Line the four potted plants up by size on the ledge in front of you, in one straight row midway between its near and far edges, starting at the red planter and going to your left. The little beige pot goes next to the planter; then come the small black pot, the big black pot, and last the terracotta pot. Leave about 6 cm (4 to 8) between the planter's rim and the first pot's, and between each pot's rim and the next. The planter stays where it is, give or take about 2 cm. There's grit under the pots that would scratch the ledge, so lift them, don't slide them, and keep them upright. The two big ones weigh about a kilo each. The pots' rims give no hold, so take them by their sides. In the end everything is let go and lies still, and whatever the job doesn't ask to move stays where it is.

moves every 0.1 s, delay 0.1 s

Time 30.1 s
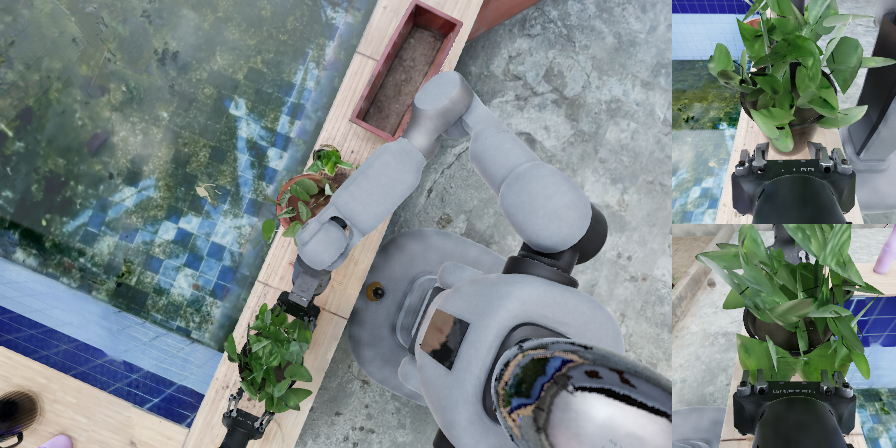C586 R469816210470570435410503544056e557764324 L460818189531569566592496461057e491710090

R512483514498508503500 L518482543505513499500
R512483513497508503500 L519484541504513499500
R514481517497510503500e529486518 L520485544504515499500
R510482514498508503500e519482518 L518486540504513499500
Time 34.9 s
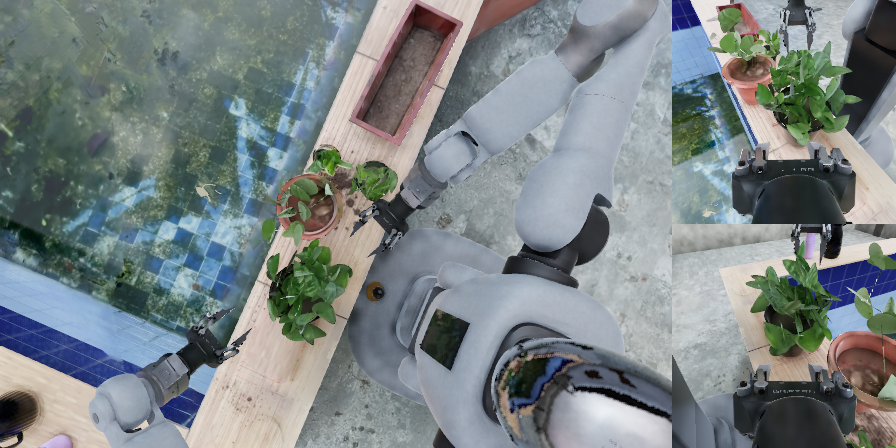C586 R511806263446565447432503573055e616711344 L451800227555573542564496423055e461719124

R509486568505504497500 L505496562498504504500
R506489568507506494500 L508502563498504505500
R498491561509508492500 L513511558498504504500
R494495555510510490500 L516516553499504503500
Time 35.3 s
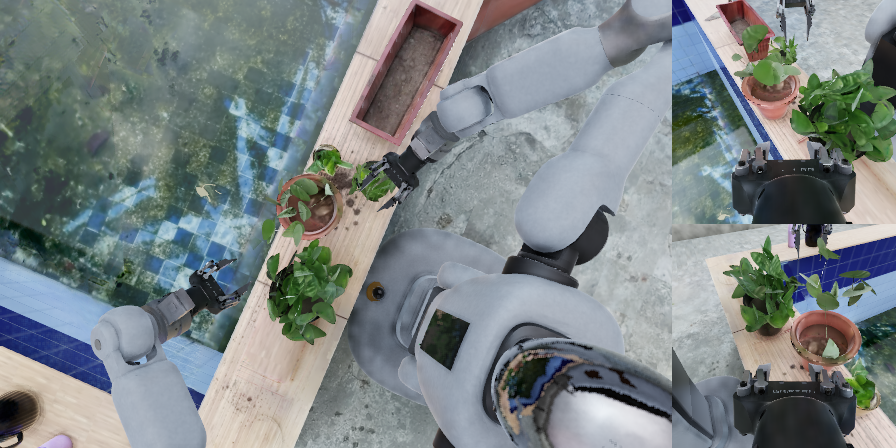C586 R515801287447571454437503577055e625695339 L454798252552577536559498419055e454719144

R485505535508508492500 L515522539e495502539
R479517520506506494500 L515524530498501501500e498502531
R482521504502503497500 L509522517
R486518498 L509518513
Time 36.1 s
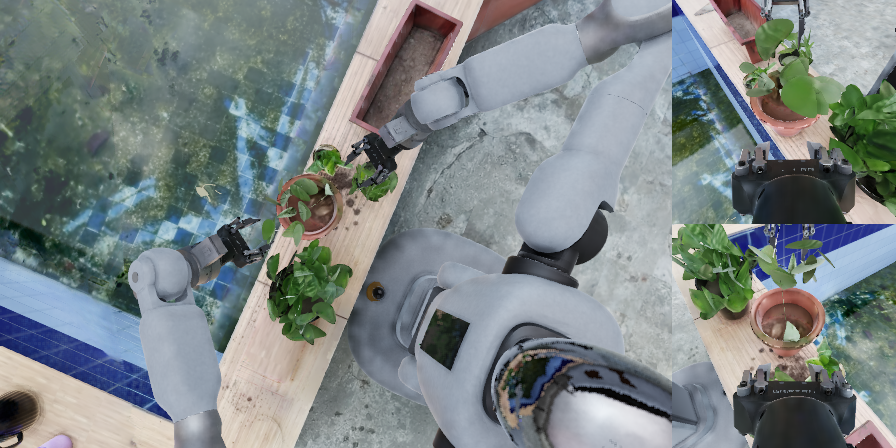C586 R506808299451581467446502584055e621703342 L464810270552579532556498417055e452722163

R503502502 L497500500
R503502502 L498500500
R502501502
hold
hold
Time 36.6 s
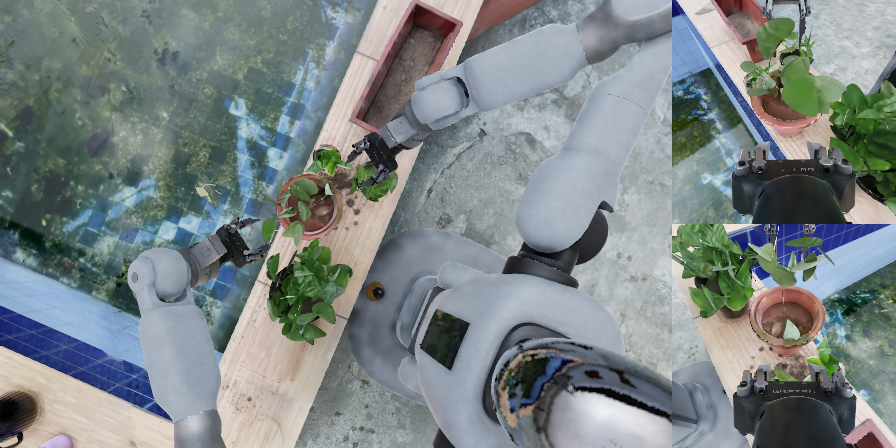C586 R506808299451581467446502584055e620704343 L463810270552579533556498417055e452723163

hold
R495509496501500499500 L504509501
R490518492 L508519503
R483529484 L518533505499501500500
R479537483500500499500 L523541509
R478539482 L525541511
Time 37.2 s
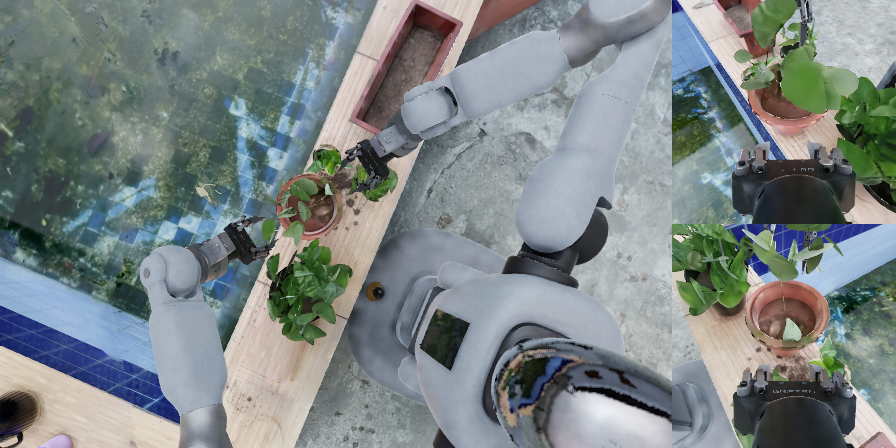C586 R502817296452582469446501584055e615712345 L467819272551580533556498417055e453726165

R477536483 L524539512
R483529487 L518529510
R487522490 L514522507
R491514494 L507514504
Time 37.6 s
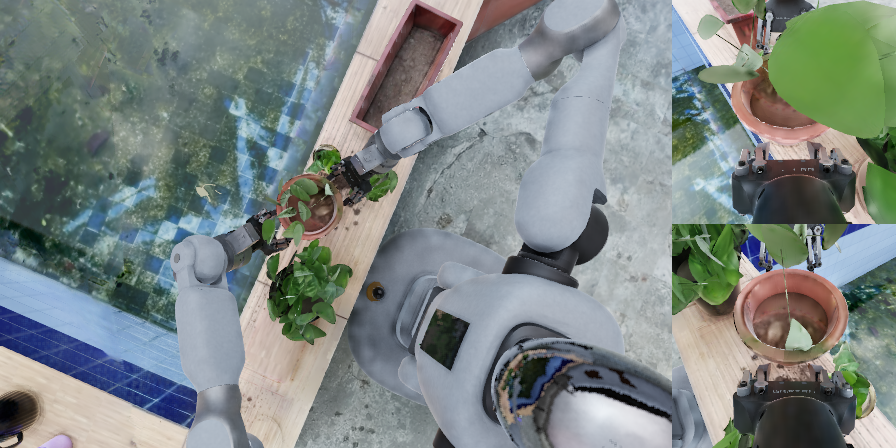C586 R494830291453582468446501584055e605726346 L475832277551580532556498417055e456733171

R494510496 L507511503
R497505498 L504506501
R498502498 L502503500
R498500498
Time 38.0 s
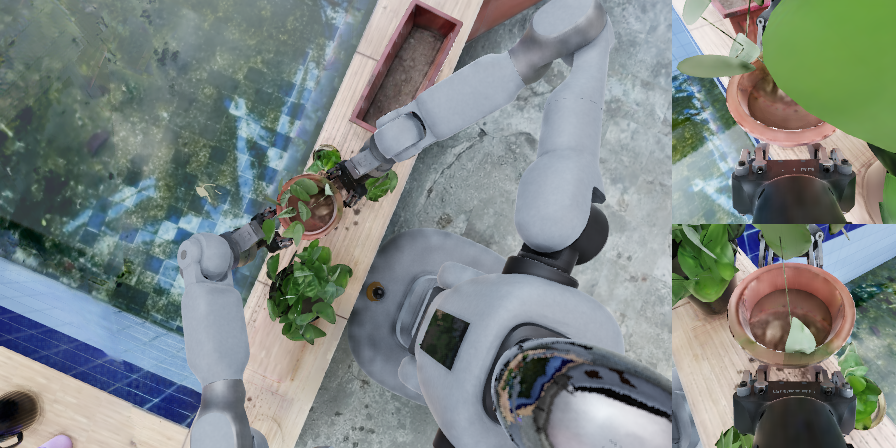C586 R492833290453582469446501584055e602729346 L477835278551580532556498417055e456735172

R499500498
R499500499 L502501500
L502501500
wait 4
R498498498 L503500501
R494497496 L508499503
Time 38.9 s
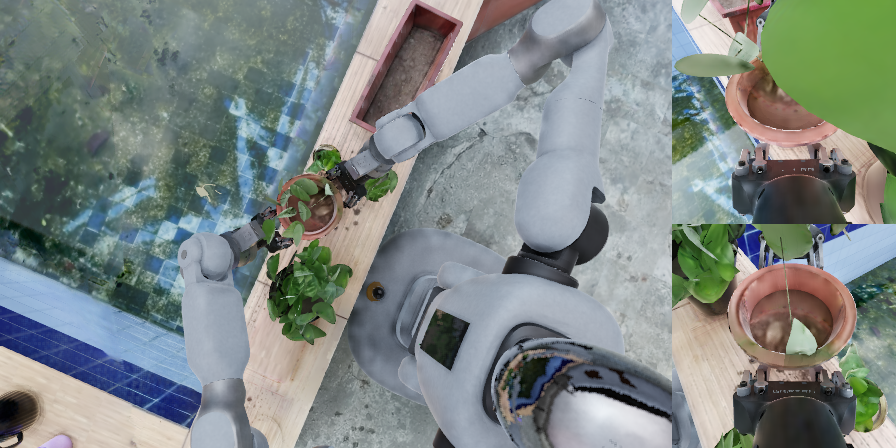C586 R492833289453582468446501584055e601730346 L477836278551580532556498417055e456735172

R491493493 L512497506
R487489490 L516494509
R485486489 L516491510
R485484488498499503500 L516489511
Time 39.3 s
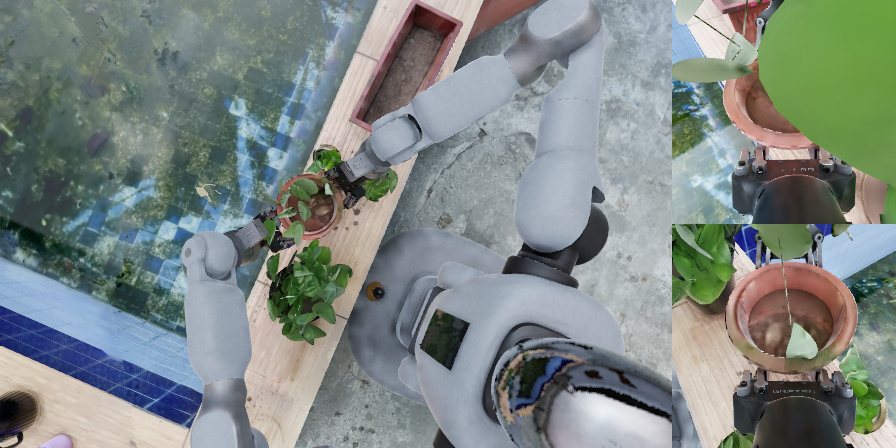C586 R491834289455584470447502585055e600731346 L478836278549581531557497418055e456735172

R485481488498499504500 L517486511
R485478488498498504500 L517483511502502498500
R484470487498498505500e496492503 L518476512503502498500
R484464486497498505500e497489504 L519470511503502498500
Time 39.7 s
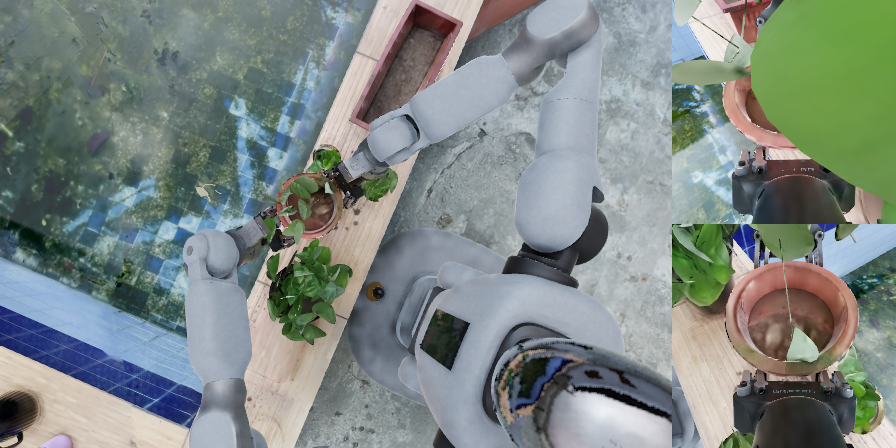C586 R491832289457585471447502585055e600730346 L477835278548582530558497418056e456734172

R484453486497498505500 L519458511503502497500
R484445487498499506500 L520447513504503496500
R484456489498499506500 L519458515505503497500e498495497
R485473489498498506500 L520475514505503497500e501503500
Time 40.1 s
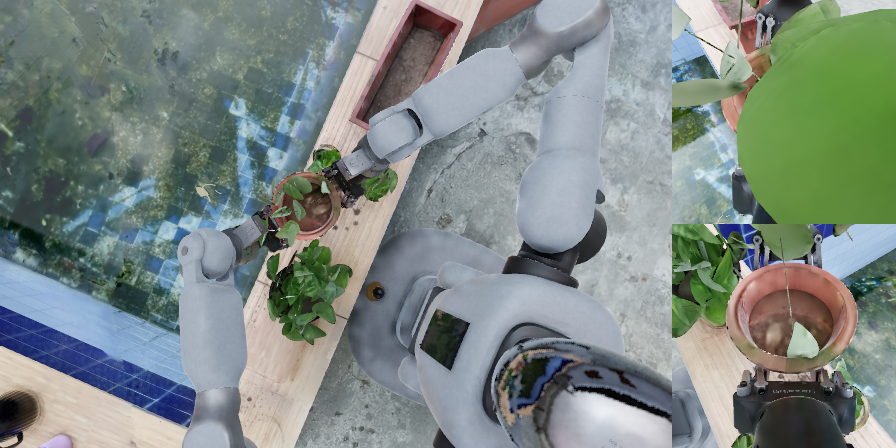C586 R490821289456585471448502585056e601725347 L477824278547583530558497419056e454729170

R488484487497498505500 L522486512504503496500
R487484487497498505500 L521486512504503496500
R487483488497498505500 L521485512504503496500
R487483488497498505500 L520485512504503496500
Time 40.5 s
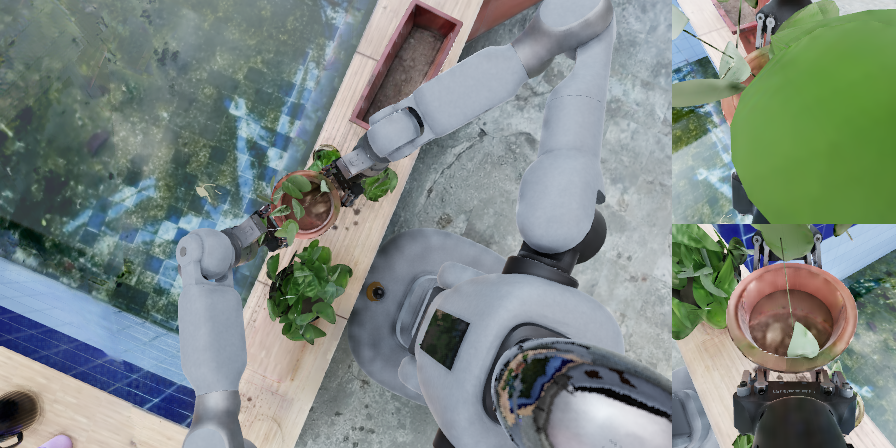C586 R491820289457585471447502585056e601724347 L477823278547583531558497419056e454729169

R486483488498498505500 L520485512504503496500
R486484488498498506500 L520485512504503497500
R486484488498498506500 L519485512504503497500
R486484488497498505500 L520485512504503496500
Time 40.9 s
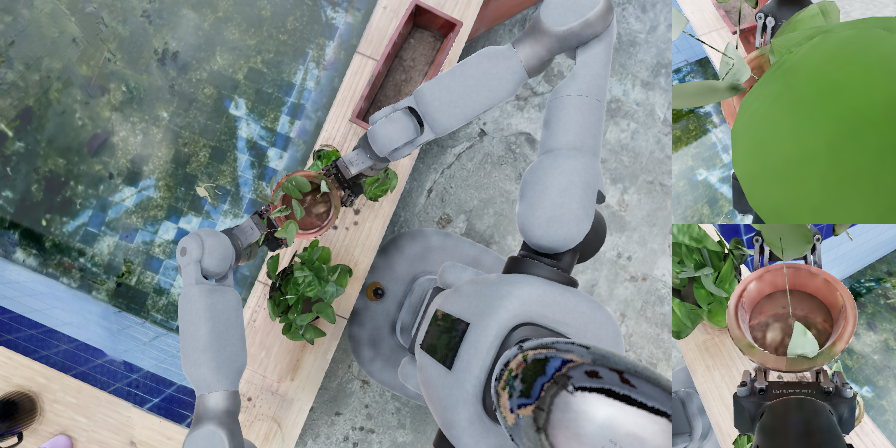C586 R491820289457585471447502585056e601724347 L477823278547583531558497419056e454730169

R486484487497498505500 L520485512504503496500
R486484488497499505500 L520485512504503496500
R486484488498499506500 L519485513504503497500
R486484488498499506500 L519485513504503497500
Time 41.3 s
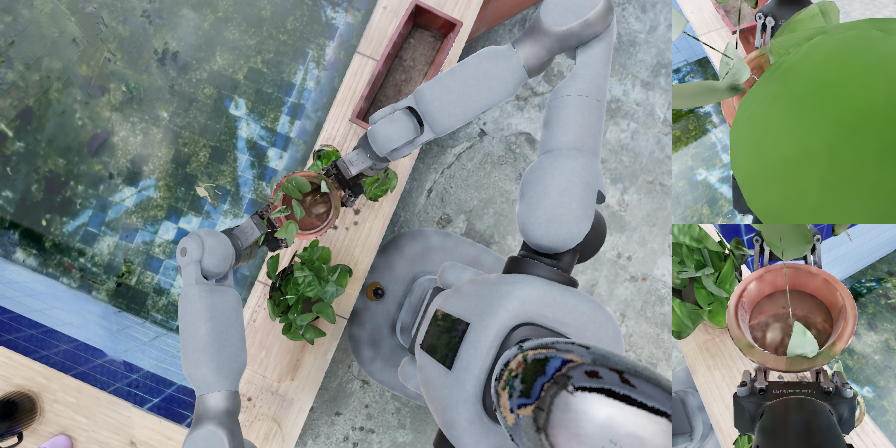C586 R491820289457585471447502585056e601724347 L477823278547583531558497419056e454730169

R486484488498498505500 L520485513504503496500
R477478484497496505500 L511479508504501496500
R468472481497494505500 L502472504504499496500
R459466478497492506500 L492466501504497497500
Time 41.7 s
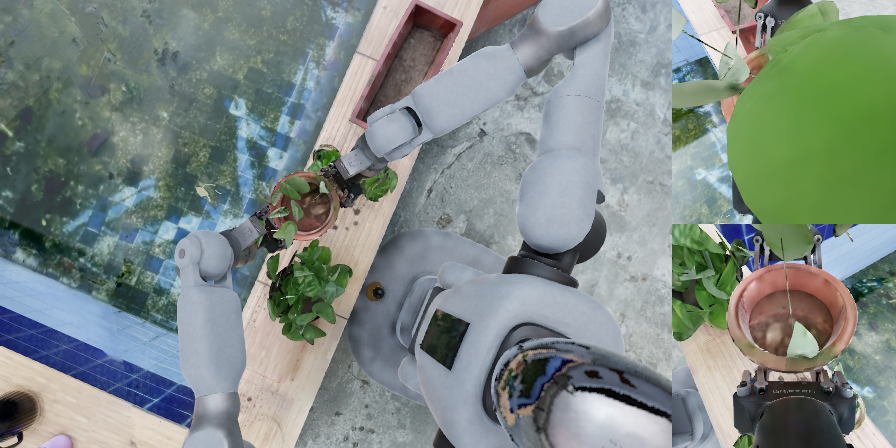C586 R489819288458585470446503584056e599725347 L475822276547583531560496420056e454729167

R457465477498492506500 L491464500504496498500
R462468477498493505500 L494468501504497498500
R463468476497492505500e463492505 L495468501505497497500
R465469475498491504500 L494466499505497497500
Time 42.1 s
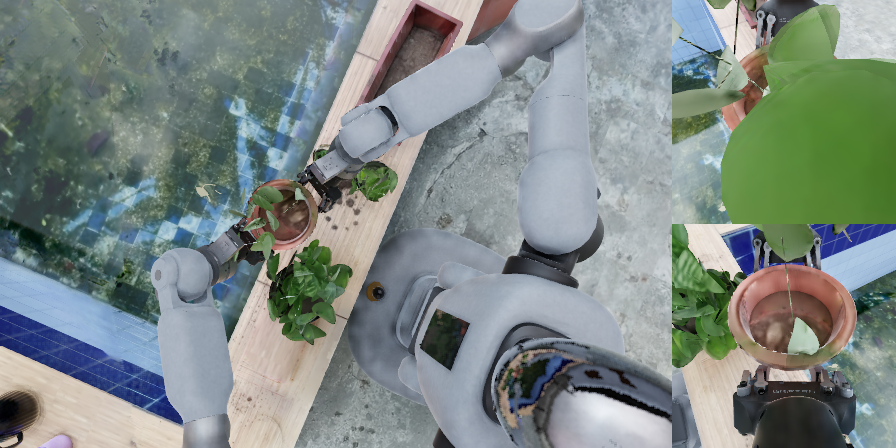C586 R477811283459585466439502579056e589727348 L465815271543583535566497425056e453725159

R466470475498492504500 L495466499505497497500
R467471474498492504500 L496466499505497497500
R469471472498491503500 L495466496504496497500
R471472473498491503500e462482499 L496467497505497498500
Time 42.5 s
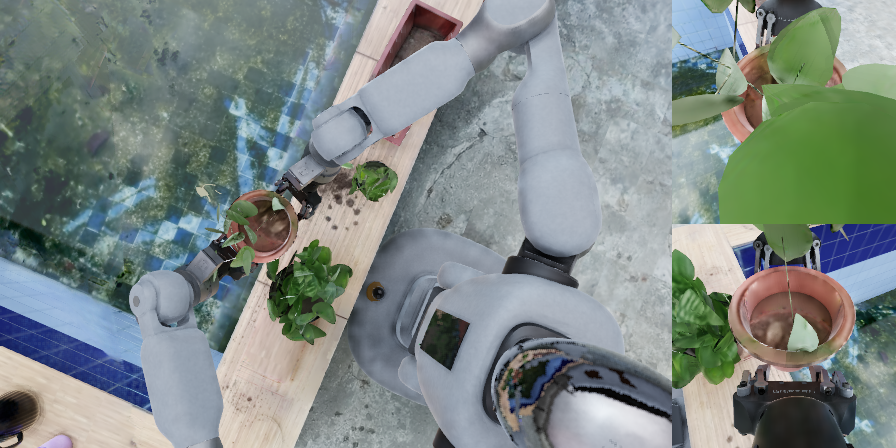C586 R467804277461584462432502574056e575723350 L456809264541583539573496432057e453722151

R472473472498491503500 L496467496505496498500e504497479
R472474468498490503500 L496468492505495498500
R474475469498491503500 L496469494505496498500
R476476468498490503500e463479492 L498470493505496499500
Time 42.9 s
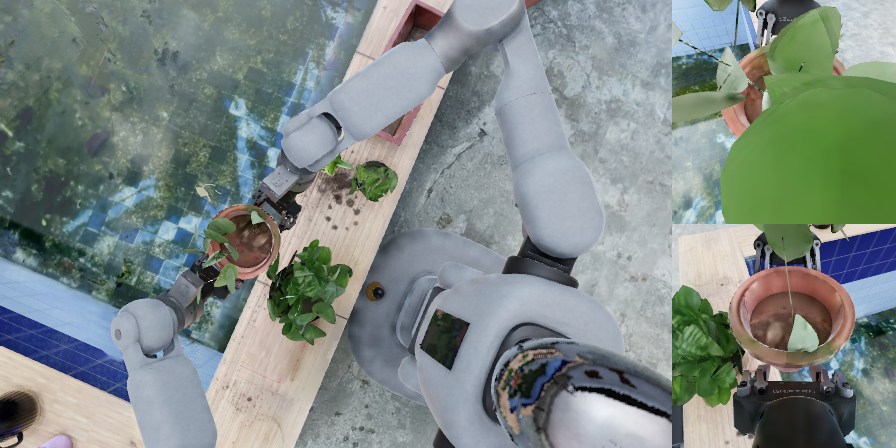C586 R458798270465584458425502566056e562718348 L448803255537583543580496439057e455720140

R477476464498489502500e460475490 L498470489505495499500
R479477465498490503500 L499471492505495499500
R481479463497491503500 L501472491504495499500
R483480458497489502500e464481484 L503473487504495499500
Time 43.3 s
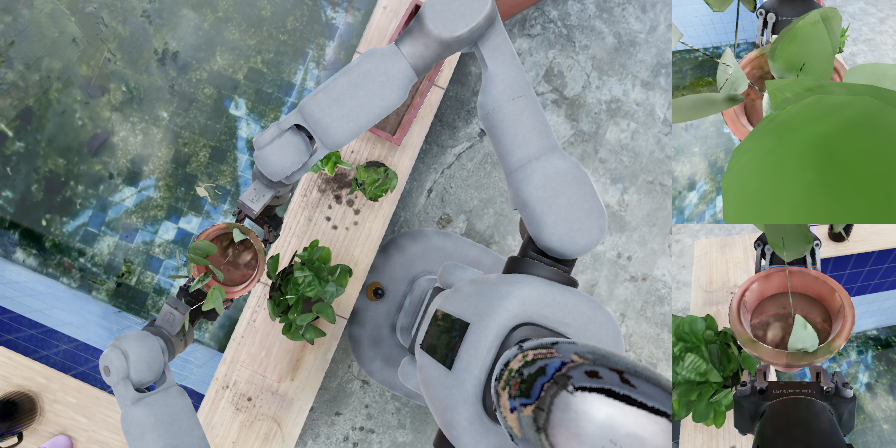C586 R451794261470584455418502558056e548711345 L442798246532583547586496448057e458717130

R483480459497490503500e465476484 L503474489505496500500
R487481458498490503500 L505476489506496500500
R490483454497489502500 L508477485505495500500
R492484455497490502500 L508478486505496499500
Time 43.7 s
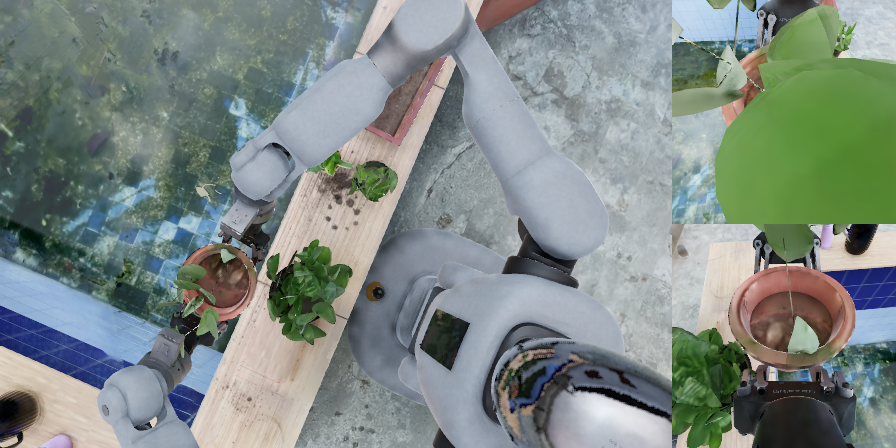C586 R446791252474584453413501550056e538706340 L439795236527583550590497457057e463715120

R494487455497491502500e472482480 L510481487505497500500
R497489451496490502500e471480477 L511483484505496500500
R499489453497490502500 L512484485505497500500
R503492454497491501500 L515487486505498500500
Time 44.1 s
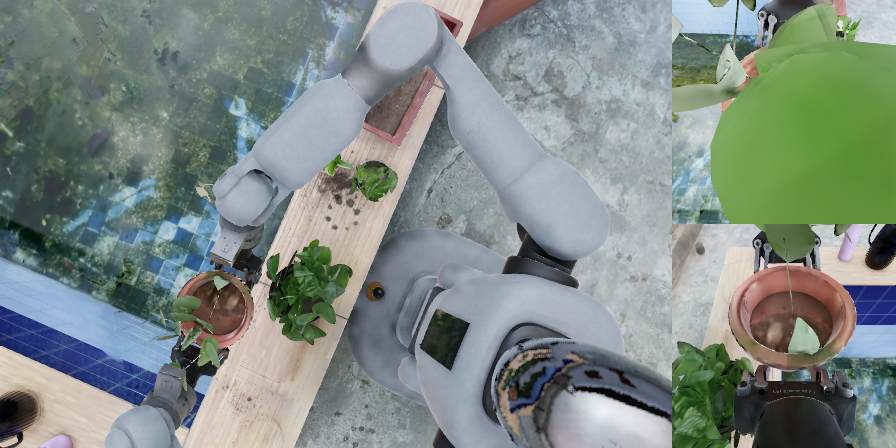C586 R444790237480584450408501540056e527701332 L439794220521582553595496468057e473713106

R506495451496492501500 L517490485504498500500
R507496451496492501500e479492478 L517492486504499500500
R509499451496493501500e479491478 L518495487505499500500
R511501451496493501500 L520499487505500500500
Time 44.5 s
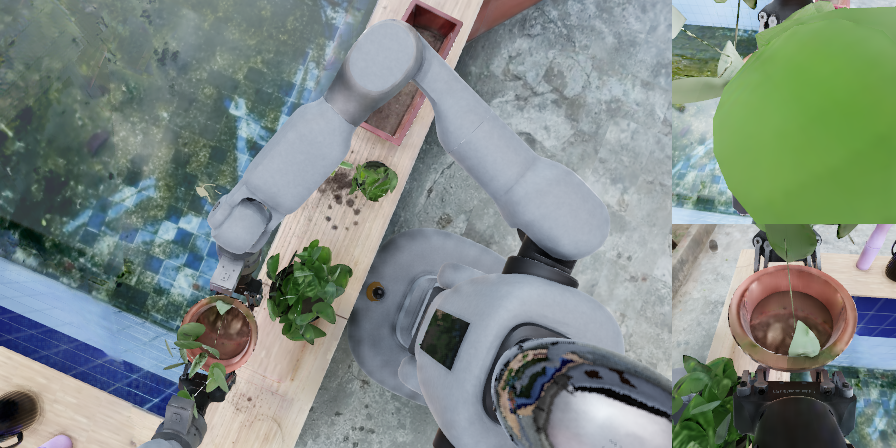C586 R445793225483584449405501533056e519700325 L441796208516583554597497475057e483711096

R514502452496494501500 L522500487504500500500
R516505453496495501500 L522504489504501500500
R518507453496495500500e485505481 L523507490504502500500
R519508455495496500500e485505481 L524508491504503499500
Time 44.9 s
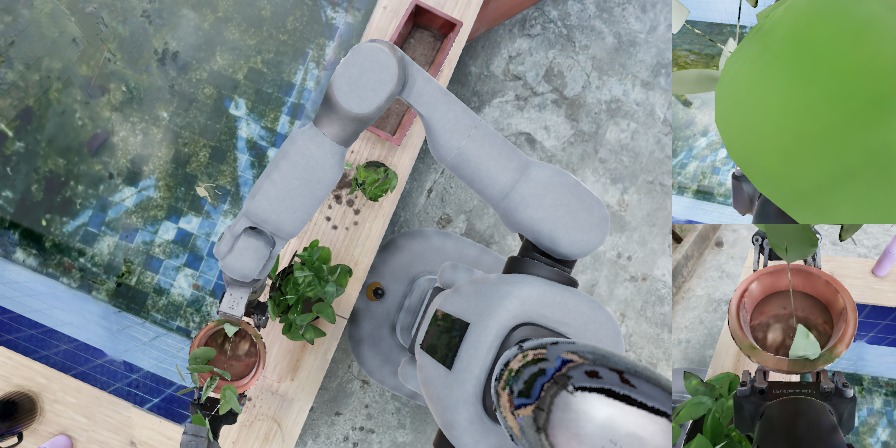C586 R448798214485585449404500529056e514702319 L445801196513582555598497480057e492708089

R518510457495497500500 L523510493504504500500
R519513458495497500500 L522514495504504500500
R520513459495498500500 L523515497504504499500
R518515462496498501500 L521517501504505499500
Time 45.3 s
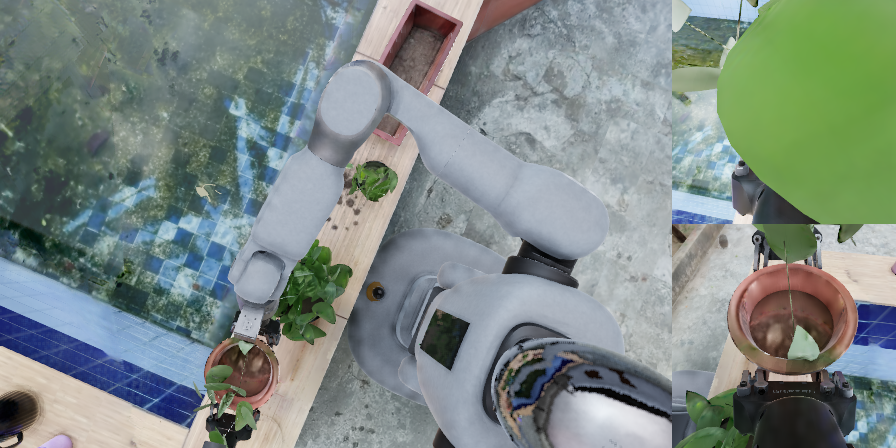C586 R453808204486585449404501528056e509707313 L450810186513583555598498480057e498706086

R516517464496499501500 L519520503505505499500
R515517465495499500500 L518520505505505499500
R512514470495499500500 L515517509504504500500
R507510474495499501500 L511513514504504500500
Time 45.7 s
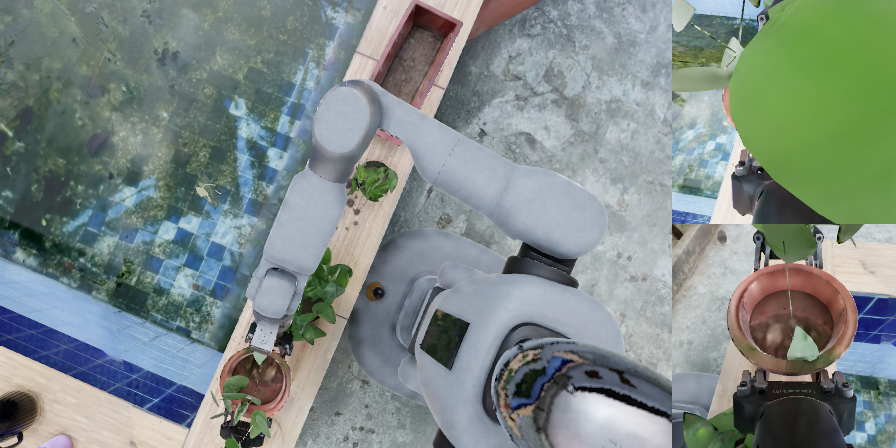C586 R458819198485585449404501529056e507715309 L455822180515583554597497477057e498706085

R505507475495499501500 L509510516505504500500
R504503476495499501500 L508506517505504500500
R503498476495499501500 L508502518505503499500
R502496478495498501500 L507499520505503500500
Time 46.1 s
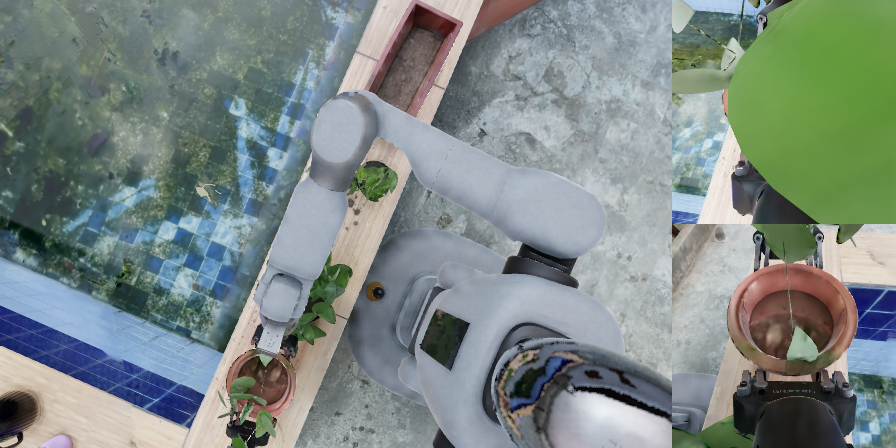C586 R460827196485585450405501530056e507720307 L457829178516583554597497476057e496708087

R501495478494498502500 L506498521505503500500
R501494478494498501500e501511497 L506497522505503500500
R502493479495498501500 L507497522505503499500
R501492479495499501500 L506496523506503500500
